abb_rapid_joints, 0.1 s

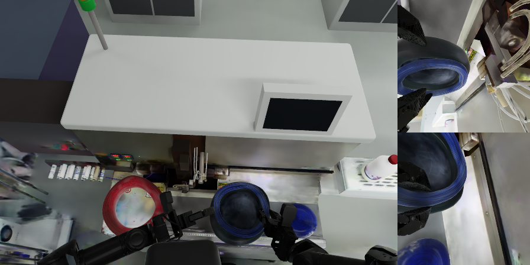R joints -56 -83 122 -125 -92 -28 -35, 325 -331 129, 65 3 -76, -18 -97 -19, 32. L joints -22 42 -69 -114 109 2 24, 325 -88 160, 37 -74 -56, 4 -59 81, 80. Camera 75 -40 1342, 47 -1 -88, -2 -100 -1
T_ROB_R: MoveAbsJ [-56.1,-82.9,121.8,-124.7,-92.2,-27.6,-35.4], vmax, fine, tool0;
T_ROB_R: g_MoveTo 31.8;
T_ROB_L: MoveAbsJ [-21.6,42.2,-69.1,-113.7,108.8,2.4,24.4], vmax, fine, tool0;
T_ROB_L: g_MoveTo 80.1;

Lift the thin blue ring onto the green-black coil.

T_ROB_R: MoveAbsJ [-56.0,-82.8,122.0,-124.7,-91.9,-27.7,-35.4], vmax, fine, tool0;
T_ROB_R: g_MoveTo 0.0;
T_ROB_L: g_MoveTo 79.9;
